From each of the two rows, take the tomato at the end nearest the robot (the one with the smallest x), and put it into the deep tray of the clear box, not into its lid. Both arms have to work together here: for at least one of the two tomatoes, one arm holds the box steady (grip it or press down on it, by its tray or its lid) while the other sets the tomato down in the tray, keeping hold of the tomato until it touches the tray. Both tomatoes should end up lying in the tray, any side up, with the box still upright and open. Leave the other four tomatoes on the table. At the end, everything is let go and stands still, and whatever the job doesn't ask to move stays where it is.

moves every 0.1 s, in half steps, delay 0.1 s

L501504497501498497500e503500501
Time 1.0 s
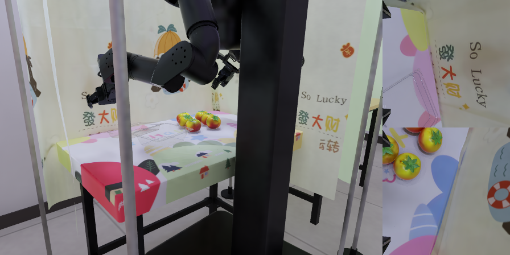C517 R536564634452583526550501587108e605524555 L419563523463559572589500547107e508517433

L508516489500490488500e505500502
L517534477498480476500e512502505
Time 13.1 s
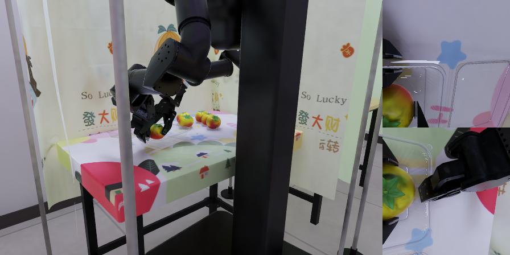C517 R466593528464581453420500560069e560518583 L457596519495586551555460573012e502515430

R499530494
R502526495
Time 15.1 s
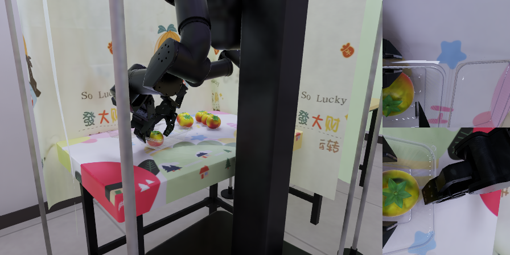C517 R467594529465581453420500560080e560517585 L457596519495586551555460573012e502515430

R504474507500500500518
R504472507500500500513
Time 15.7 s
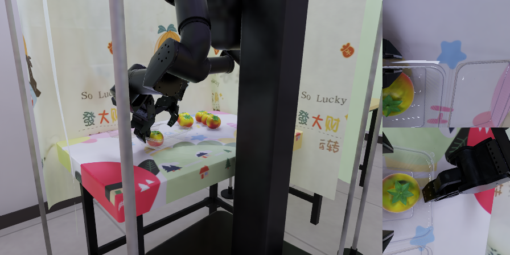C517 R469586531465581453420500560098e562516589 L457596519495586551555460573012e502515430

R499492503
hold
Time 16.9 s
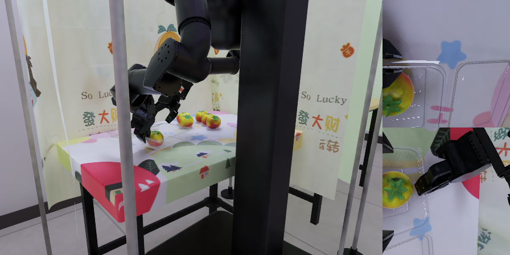C517 R468582531454575452430502571098e569518589 L457596519495586551555460573012e502515430

R512488526478546505500e573516479
R520494541481552503500e580514475
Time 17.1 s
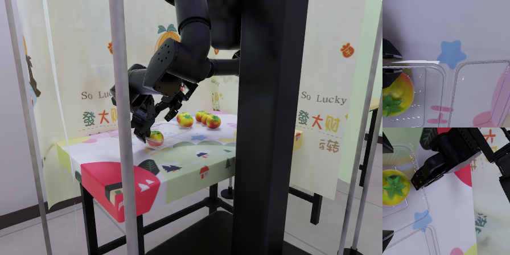C517 R468580533444570455441505580098e575519587 L457596519495586551555460573012e502515430

R530498554482556501500e583508473
R543502566485558497500e588504473
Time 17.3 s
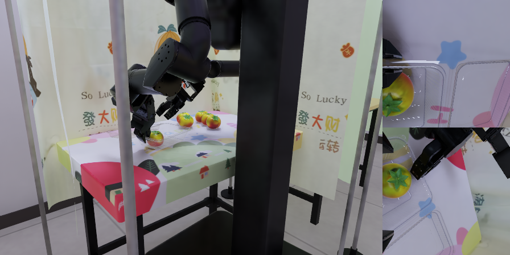C517 R470579539433565464462511592098e585521584 L457596519495586551555460573012e502515430

R556508579487560493500e589496472
R571512584490560490500e590490474
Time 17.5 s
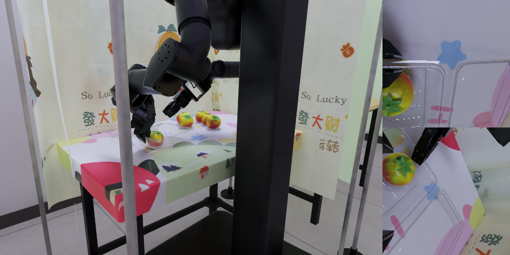C517 R474579547427564476483516597098e594521582 L457596519495586551555460573012e502515430

R588518591492562486500e589484475
R601518589495560482500e587478476
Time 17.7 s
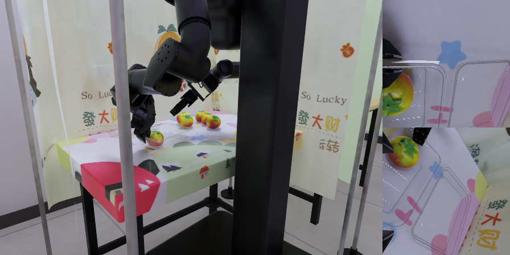C517 R482580557426567491506519598098e603520579 L457596519495586551555460573012e502515430

R611520583496556480500e581474477
R617516577497552479500e575470480
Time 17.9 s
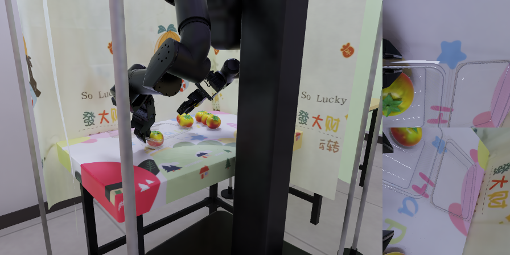C517 R492582567431572506529520594098e611517577 L457596519495586551555460573012e502515430

R624516569500546475500e570466482
R621512559500542475500e560466485
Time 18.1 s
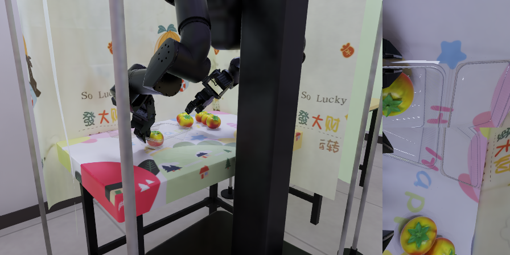C517 R504583575439577518547517587098e619514575 L457596519495586551555460573012e502515430

R613506548500538475500e553466489
R604502537501532477500e545468491
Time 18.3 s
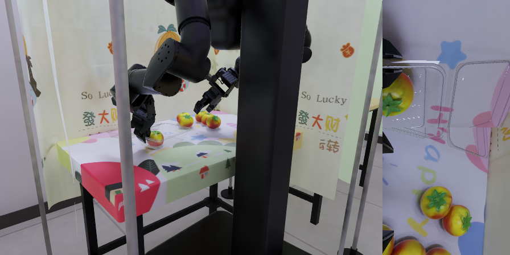C517 R516584581450582527561511578098e625511574 L457596519495586551555460573012e502515430

R590498528501526481500e539470492
R575500521500520484500e531474494
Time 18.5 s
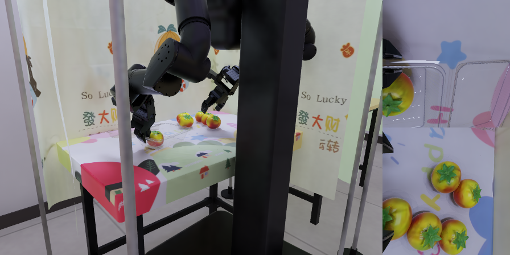C517 R524584585458585532568507573098e628508573 L457596519495586551555460573012e502515430

R555498513500514487500e521482497
R532498505501508493500e512490498
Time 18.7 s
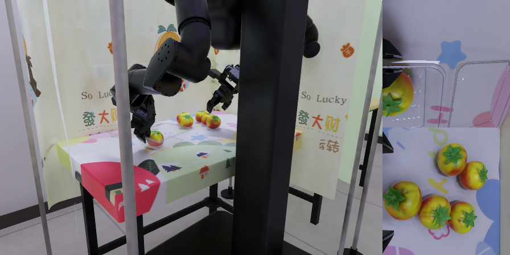C517 R533584587467588535575502566098e632505573 L457596519495586551555460573012e502515430

R513500502e506494499
R506502499
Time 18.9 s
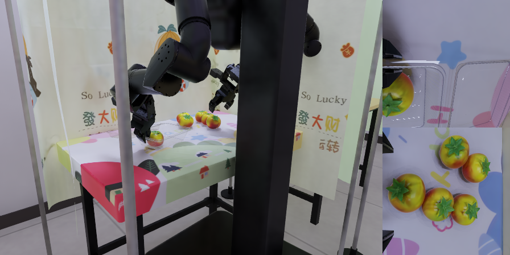C517 R535584588469588536576500565098e633504573 L457596519495586551555460573012e502515430

hold
hold
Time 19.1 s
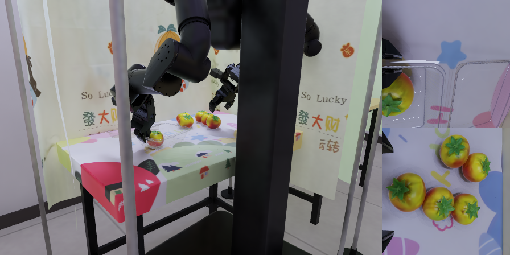C517 R536584588469588536576500565098e633504573 L457596519495586551555460573012e502515430

hold
R499512503
R495522507
R490526510
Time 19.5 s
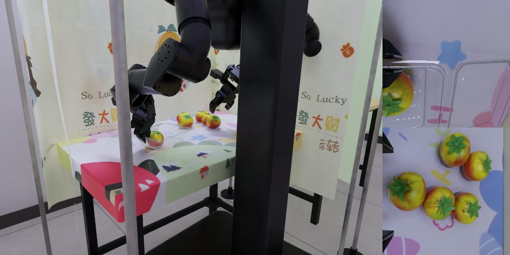C517 R536585588470588536576500565098e632505573 L457596519495586551555460573012e502515430

R488526511
R490526510
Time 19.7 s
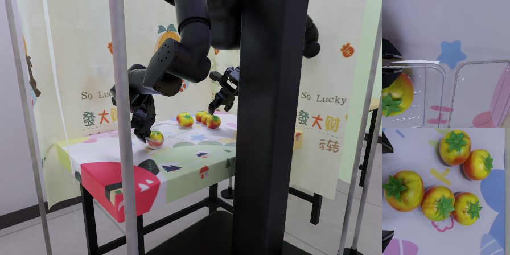C517 R535588590470588536576500565098e631506573 L457596519495586551555460573012e502515430

R489526508
R491518505
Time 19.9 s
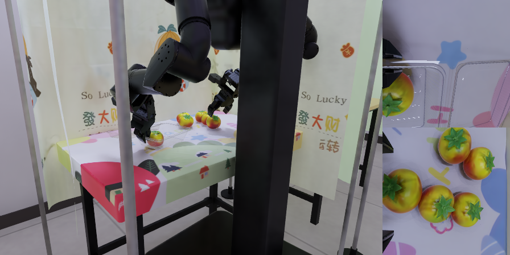C517 R534590591470588536576500565098e630507572 L457596519495586551555460573012e502515430

R492518507
R490522507
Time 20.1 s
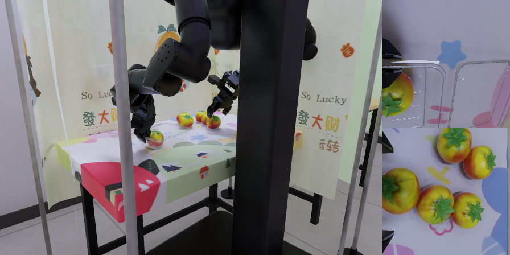C517 R533592592470588536576500565098e628508572 L457596519495586551555460573012e502515430

R490526507
R489526508
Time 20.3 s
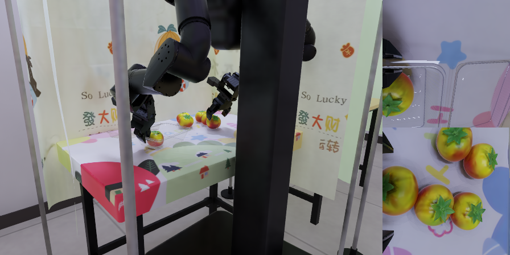C517 R533594592470588536576500565098e628509572 L457596519495586551555460573012e502515430

R490526510
R488526511
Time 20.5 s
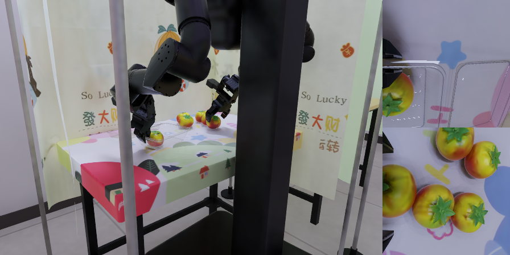C517 R532597594470588536576500565098e626511572 L457596519495586551555460573012e502515430

R490524507
R493512504500500500494
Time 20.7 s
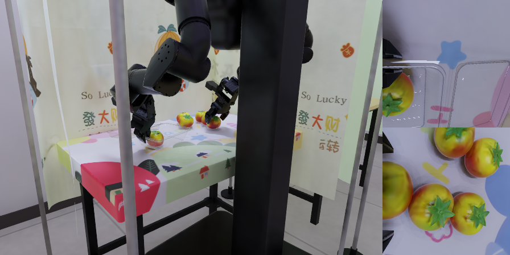C517 R531600595470588536576500565098e624512572 L457596519495586551555460573012e502515430

R496504500500500500494
R496500497498500501487
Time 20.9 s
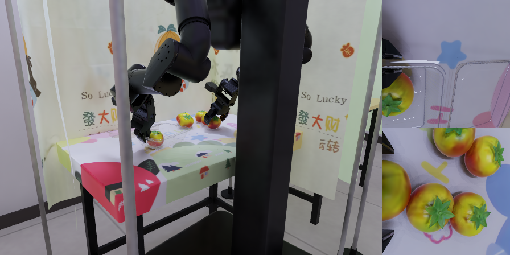C517 R530601595470588536576500565097e624512572 L457596519495586551555460573012e502515430

R498502496498500501487
R499500498500500500487
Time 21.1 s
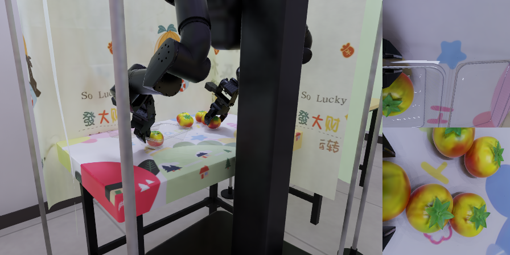C517 R530600595469588536576500565087e623512572 L457596519495586551555460573012e502515430

R500500500500500500487
R499500498500500500487
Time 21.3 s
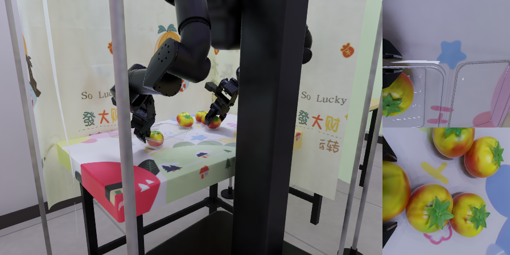C517 R530600595469588536576500565080e623512572 L457596519495586551555460573012e502515430

R499500498500500500487
R499502498500500500487
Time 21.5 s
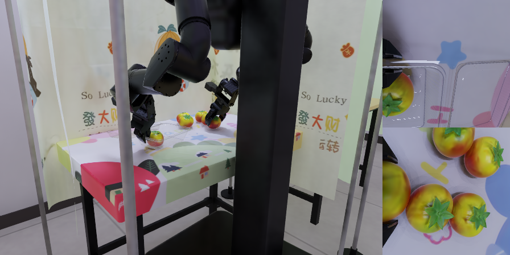C517 R530600595469588536576500565075e623512572 L457596519495586551555460573012e502515430

R499502498500500500487
R499502498500500500494
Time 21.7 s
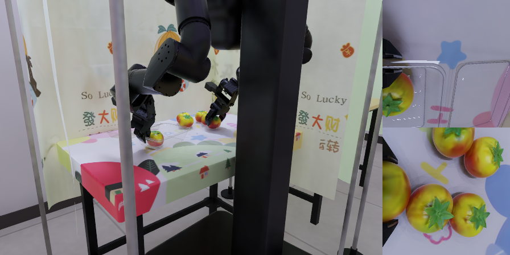C517 R530600595469588536576500565074e623512572 L457596519495586551555460573012e502515430

R501502497498500501494
R500490496497500499494
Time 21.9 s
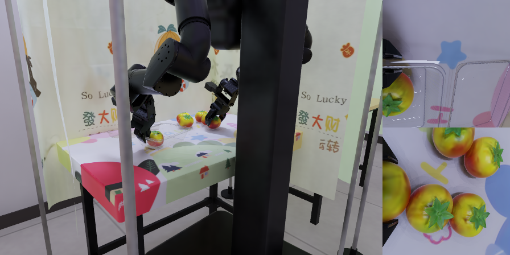C517 R530600595469588536576500565074e623512572 L457596519495586551555460573012e502515430

R503478494499500498504
R501468497
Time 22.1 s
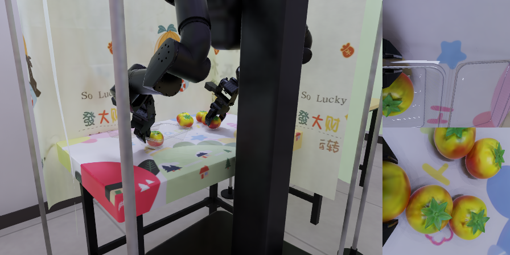C517 R530599594470589535576500565074e624512572 L457596519495586551555460573012e502515430

R503470496
R503470496
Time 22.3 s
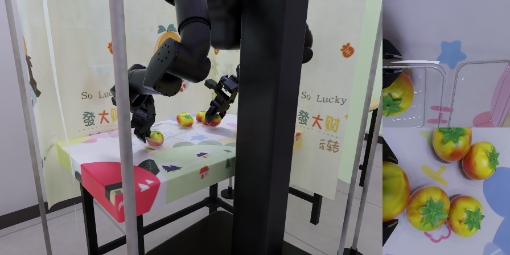C517 R530596594470588536576500565074e625511572 L457596519495586551555460573012e502515430

R504480498
R499480498
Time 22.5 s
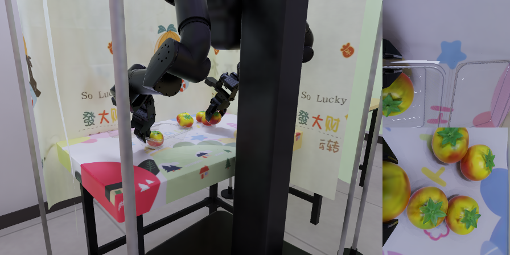C517 R530594593470588536576500565074e625511573 L457596519495586551555460573012e502515430

R498476496
R495470498
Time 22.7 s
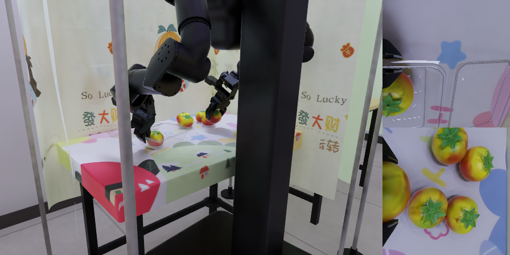C517 R530593593470589536576500565074e626510573 L457596519495586551555460573012e502515430

R496470497
R495468498
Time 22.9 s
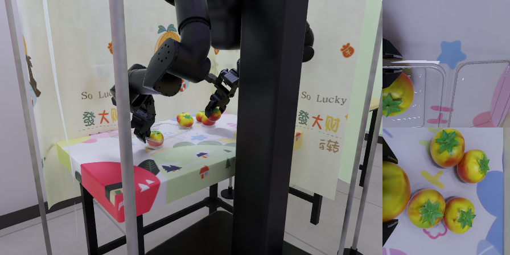C517 R530589592470588536576500565074e626510573 L457596519495586551555460573012e502515430

R496480497
R500492500
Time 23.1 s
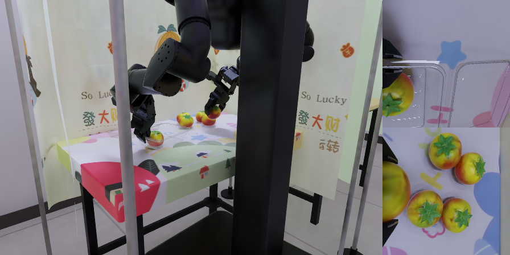C517 R529586592470588536576500565074e626510573 L457596519495586551555460573012e502515430

R503498501
R501498502
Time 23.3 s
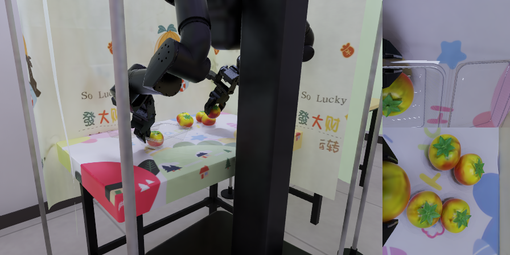C517 R529586592470588536576500565074e626510574 L457596519495586551555460573012e502515430

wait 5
R494500497499498503500e498502501
R470500487499492507500e489506504
R440498473498482513500e475516509
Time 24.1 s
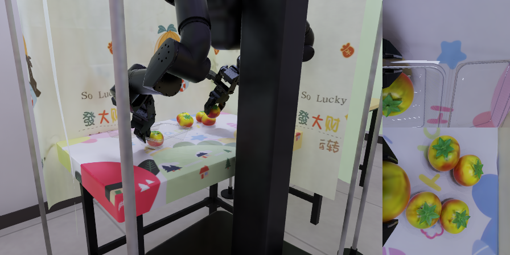C517 R528586591468588535575501566074e626510574 L457596519495586551555460573012e502515430

R409496458496474518500e459524513
R386494446496466523500e446528518
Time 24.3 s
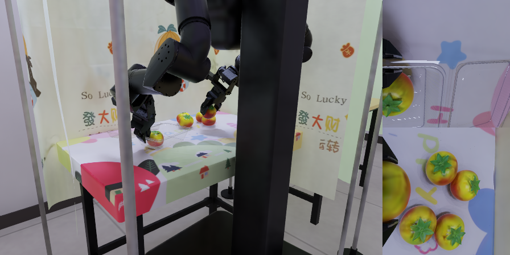C517 R521585588461586531570505572074e623511575 L457596519495586551555460573012e502515430

R371488429495456525500e434530525
R365482414496448527500e423528530
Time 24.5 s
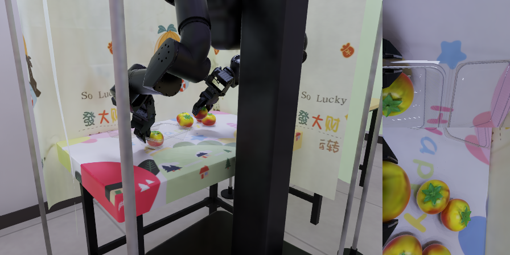C517 R509585582450583524558512580074e618514577 L457596519495586551555460573012e502515430

R365476403498442526500e413524536
R377476391501434522500e406518540
